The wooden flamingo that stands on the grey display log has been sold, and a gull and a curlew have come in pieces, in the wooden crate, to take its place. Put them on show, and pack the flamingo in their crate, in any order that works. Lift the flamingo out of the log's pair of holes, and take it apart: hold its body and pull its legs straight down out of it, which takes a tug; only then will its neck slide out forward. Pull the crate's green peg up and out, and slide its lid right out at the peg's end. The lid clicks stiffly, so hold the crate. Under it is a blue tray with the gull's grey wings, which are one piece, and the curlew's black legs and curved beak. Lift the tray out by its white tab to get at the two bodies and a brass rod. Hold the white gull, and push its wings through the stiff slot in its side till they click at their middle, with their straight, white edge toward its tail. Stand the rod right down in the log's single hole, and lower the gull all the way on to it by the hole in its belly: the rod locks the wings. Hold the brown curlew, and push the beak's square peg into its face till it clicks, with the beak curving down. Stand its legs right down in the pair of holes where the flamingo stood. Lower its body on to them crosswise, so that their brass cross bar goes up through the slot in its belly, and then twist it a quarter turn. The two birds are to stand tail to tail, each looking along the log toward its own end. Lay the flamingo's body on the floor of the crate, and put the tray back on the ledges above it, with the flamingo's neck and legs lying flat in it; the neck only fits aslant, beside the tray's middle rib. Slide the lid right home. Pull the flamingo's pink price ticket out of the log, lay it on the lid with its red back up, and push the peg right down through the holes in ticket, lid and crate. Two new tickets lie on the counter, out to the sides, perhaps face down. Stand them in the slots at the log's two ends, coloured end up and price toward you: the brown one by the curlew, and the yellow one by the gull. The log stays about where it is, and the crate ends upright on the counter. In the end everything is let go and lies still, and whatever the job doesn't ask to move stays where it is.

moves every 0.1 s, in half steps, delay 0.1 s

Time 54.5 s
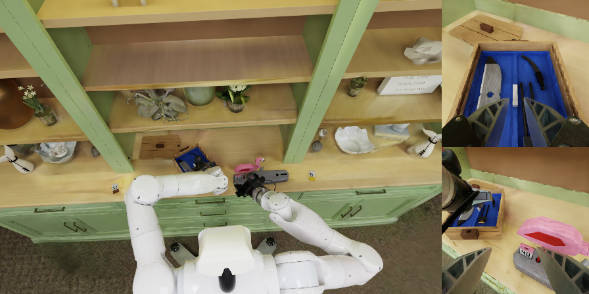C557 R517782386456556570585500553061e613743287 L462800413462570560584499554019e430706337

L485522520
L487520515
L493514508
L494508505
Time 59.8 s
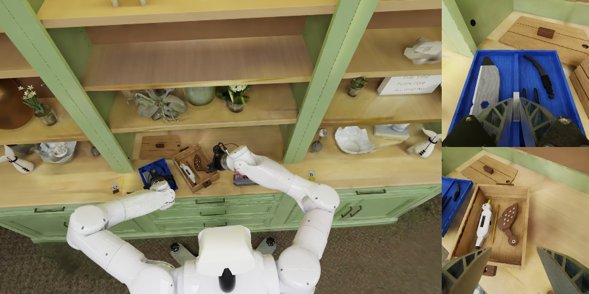C557 R486781407459580543577506564061e584727336 L411804400467571562589501546007e391703308

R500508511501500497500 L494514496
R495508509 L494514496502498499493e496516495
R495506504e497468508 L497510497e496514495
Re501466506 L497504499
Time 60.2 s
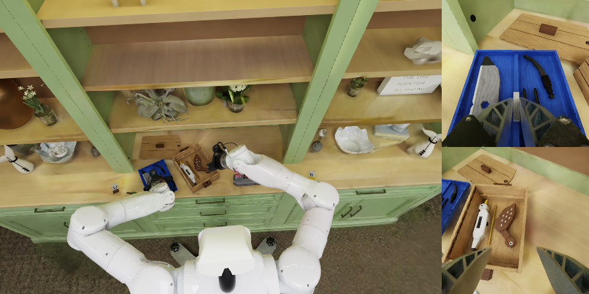C557 R486782408459581543577505564061e584724337 L410807399467571562588501547007e391705308

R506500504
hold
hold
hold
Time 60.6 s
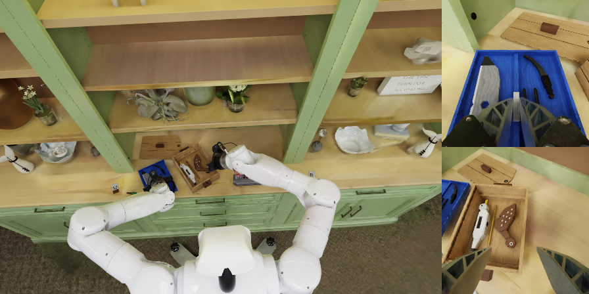C557 R486782409460581543577504564061e584721338 L410807400467571562588500547007e391706308

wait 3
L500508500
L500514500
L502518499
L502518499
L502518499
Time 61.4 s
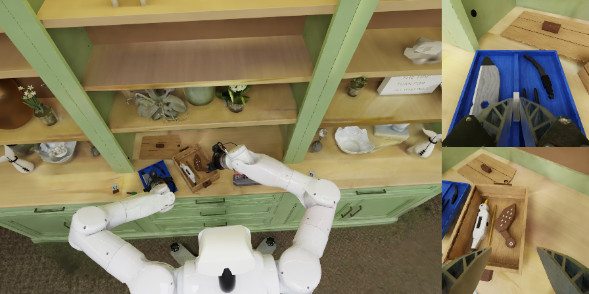C557 R486782409460581543577504564061e584721338 L410810400466571562588500548007e391707309

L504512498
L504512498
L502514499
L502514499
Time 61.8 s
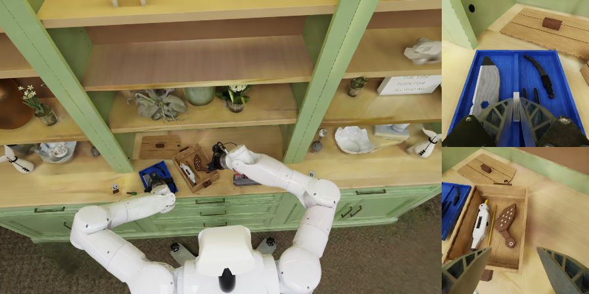C557 R486782409460581543577504564061e584721338 L410812400466571562588500548007e392707309

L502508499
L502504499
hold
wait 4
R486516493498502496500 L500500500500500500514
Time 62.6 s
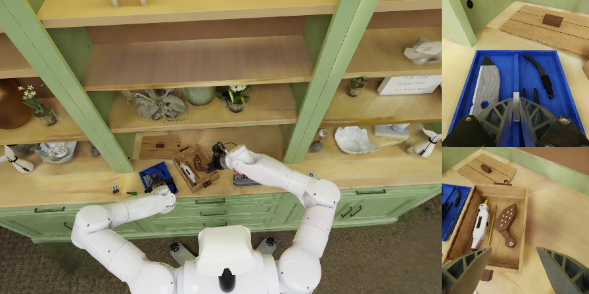C557 R486782409460581543577504564061e583721338 L410813400466571562588500547007e392708310

R472532486498502495500 L500500500500500500512
R454548477497502493483 L500500500500500500509
R454556475495504494483e450504520 L502502499
R468536482496502495490e467492515 L502502499
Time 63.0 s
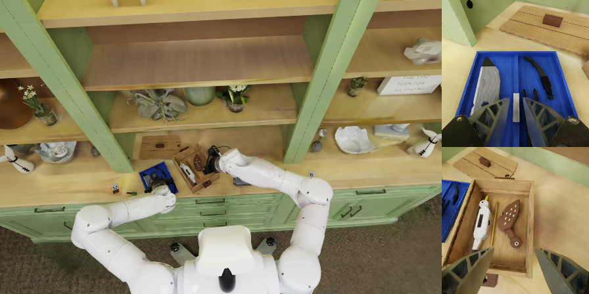C557 R480789406463583543579503562050e578722340 L410813400466571562588500547017e392708310

R475534487498502495500 L505494491
R466538489498504495500 L507486486
R464540479496500495500 L505486487
R473534484498500495500 L504484485
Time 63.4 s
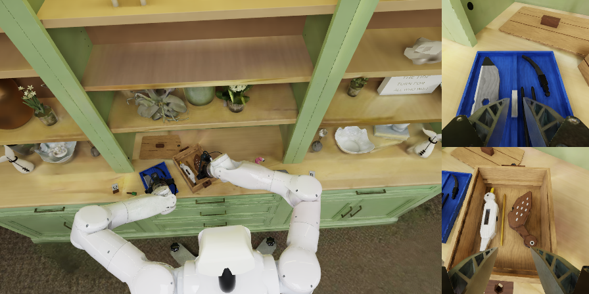C557 R473796403467585541580502560045e570723343 L411811398467571563588500547017e392707309

R478528490498502495500 L505482482
R476528487 L507482481
R486516493e483494506 L503490488
R494512496e489490505 L504492489
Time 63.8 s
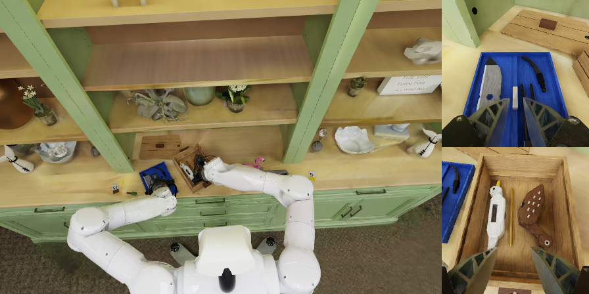C557 R469802401469586540580501560045e564725344 L413808395467571563588500547017e390706307

R495506498499502498500 L503490488
R492506497 L505488487
R492506497 L503490488
R497506497 L503494492
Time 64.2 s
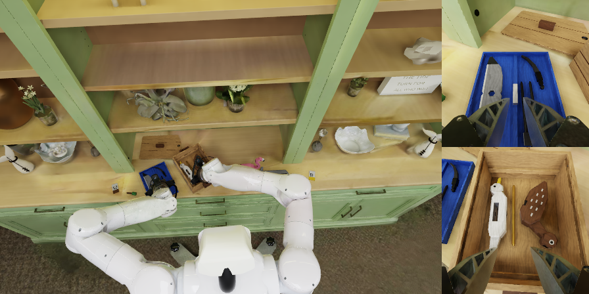C557 R468802401470587540581501559045e563724344 L413806394467571563588500547017e390705306

R498504496 L501494493
L502492490
L502492490
R497502497 L501496493
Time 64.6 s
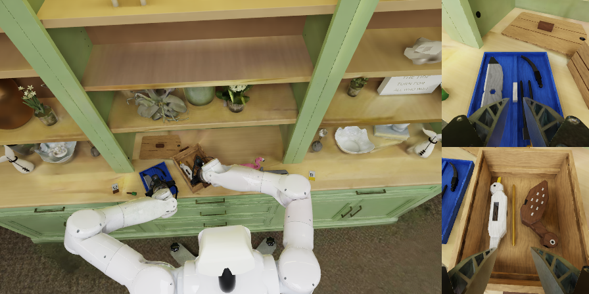C557 R468803401470587540581501559045e563724344 L414805392467571563588500547017e389705305

L498498496
L498500496
hold
L498500496
hold
hold
L498502496
L498502496
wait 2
R499504503499500498469
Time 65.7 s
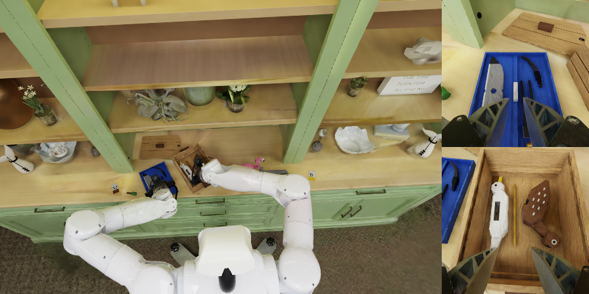C557 R467803400470587540581501559045e562724344 L414804392467570563588500547018e389704305

R498508505499500498469
R496512506499500498481
R496512506
R497512503
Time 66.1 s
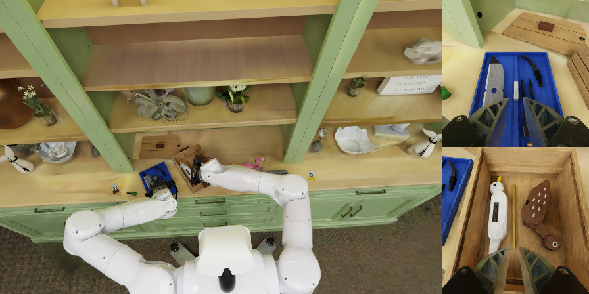C557 R467805401471587540581500559014e561725345 L414804392467571562588500547018e389704305

R497512503
R497512503
R497510503
R498512505
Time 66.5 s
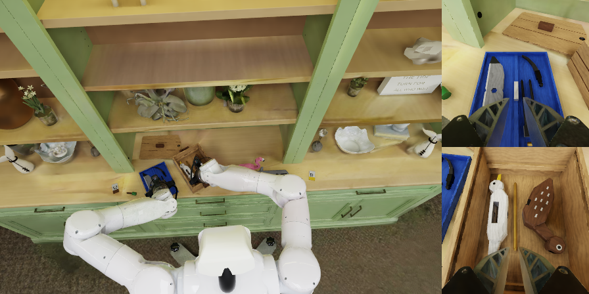C557 R466807402471587540581500559014e559726345 L414804392467571562588500547018e389704304

R496512506
R496512506
R496510506
R496512506
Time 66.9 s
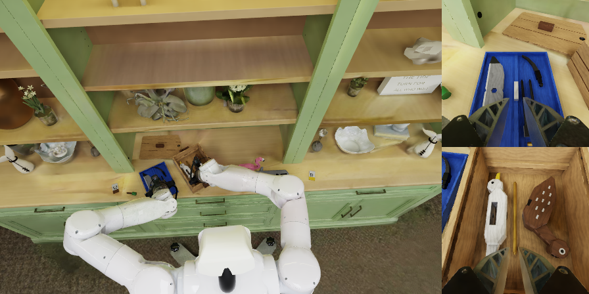C557 R465809403471587540581500559014e558727345 L414804392467571562588500547018e389704304

R495510504
R498510505
R496512506
R498512505
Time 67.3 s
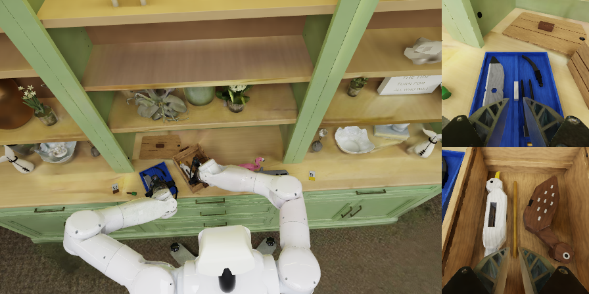C557 R464811404471587540581500559014e556727345 L414804392467571562588500547018e389704304

R497512503
R496510506
R496510506
R497508503
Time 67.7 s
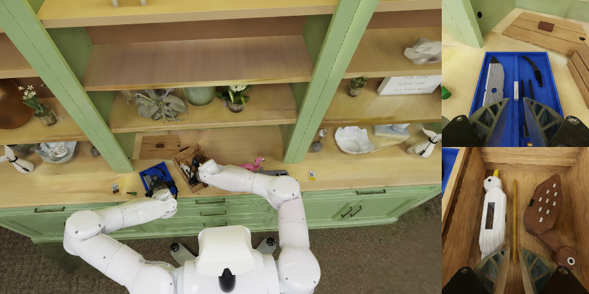C557 R464813405471587540581500559014e555728344 L414804392467571562588500547018e389704304

R501508502
R500506500
R500506500
R500506500
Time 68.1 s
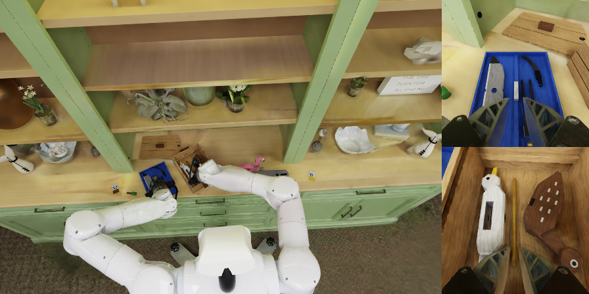C557 R464814406471587540581500559014e554729344 L414804392467571562588500547018e389704304

R500506500
R500506500
R500500500
R500500500
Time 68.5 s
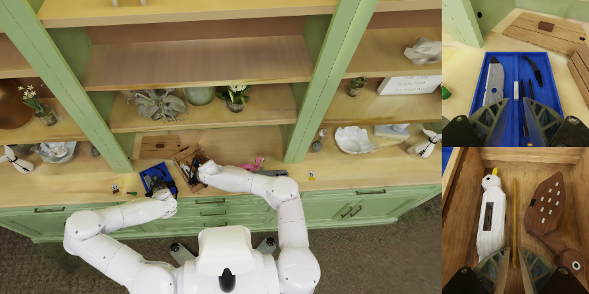C557 R463815406471587540581500559014e554729344 L414804392467571562588500547018e389704304

hold
hold
R502500499500500500486
R502500499500500500486
R500500500500500500495
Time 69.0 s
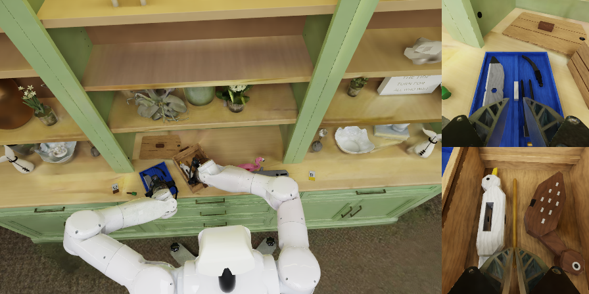C557 R463815406471587540581500559005e554729344 L414804392467571562588500547018e389704304

R500500500500500500495
R500500500500500500495
R500494500
R500488500
R500478500
R501468502
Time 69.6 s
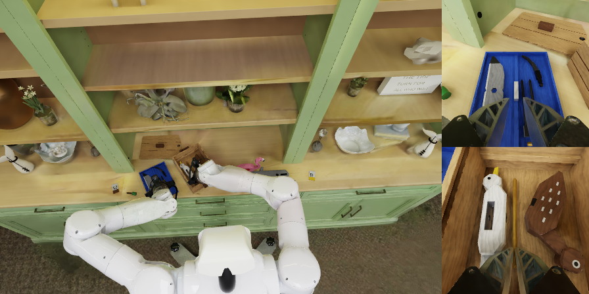C557 R463814405472587540581500559006e554728345 L414804392467571562588500547018e389704304

R500462504
R497460503
R497472503
R497486503
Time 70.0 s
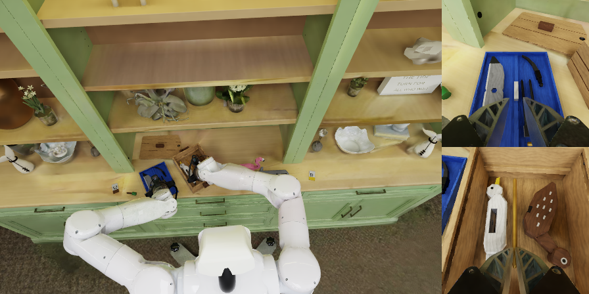C557 R463808406471587540581500559006e555726345 L414804392467571562588500547018e389704304

R501496502
R501496502
R501496502
R501496502
R500496500
R498496501
hold
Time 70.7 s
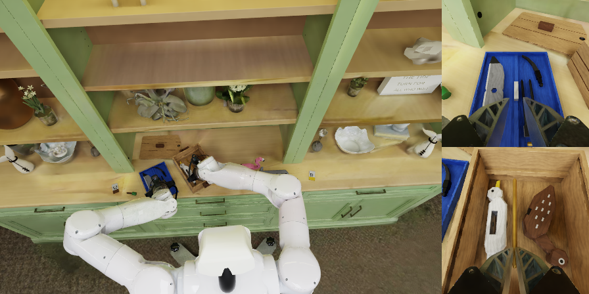C557 R463807406471587540581500559006e557725345 L414804392467571562588500547018e389704304

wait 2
R512476497503492501495
R524456494508484503495
R539442494512476501495
R544442487510472498495
R552448483510468493494
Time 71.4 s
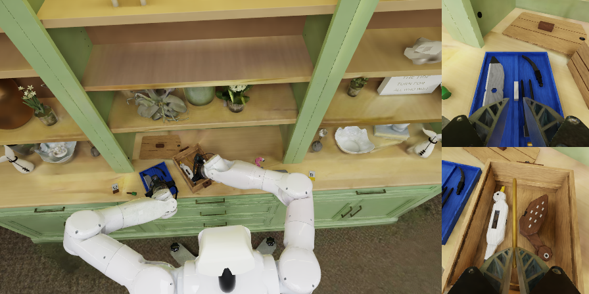C557 R469799404465585540572497569006e565721344 L414804392467571562588500547018e389704304

R557452481509466491494
R563466478507468486494e553430485
R563474480507468481494e539424485
R566480481507466477494
